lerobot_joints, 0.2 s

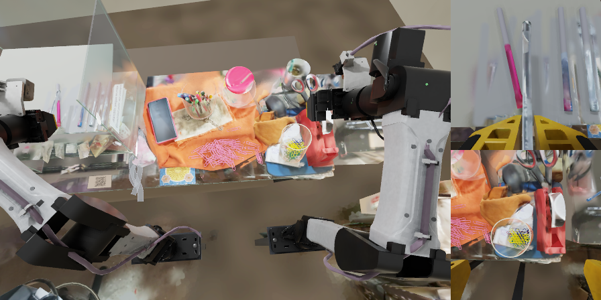R joints -13 78 98 -83 -6 -12, 280 -254 315, 46 1 -89, 2 -100 -1, 94. L joints 50 95 105 -75 30 44, 299 439 304, 63 -2 -78, -1 -100 1, 8. Camera -9 23 798, 38 -2 -93, -7 -100 -1
{"right_j1.pos": -12.6, "right_j2.pos": 78.1, "right_j3.pos": 97.7, "right_j4.pos": -83.1, "right_j5.pos": -5.8, "right_j6.pos": -11.6, "right_grip.pos": 100, "left_j1.pos": 50.0, "left_j2.pos": 94.6, "left_j3.pos": 105.2, "left_j4.pos": -74.5, "left_j5.pos": 29.8, "left_j6.pos": 43.5, "left_grip.pos": 9}

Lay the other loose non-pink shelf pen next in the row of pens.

{"right_j1.pos": -12.6, "right_j2.pos": 78.1, "right_j3.pos": 97.7, "right_j4.pos": -83.1, "right_j5.pos": -5.8, "right_j6.pos": -11.6, "right_grip.pos": 100, "left_j1.pos": 49.2, "left_j2.pos": 91.3, "left_j3.pos": 102.7, "left_j4.pos": -72.6, "left_j5.pos": 30.9, "left_j6.pos": 42.5, "left_grip.pos": 0}
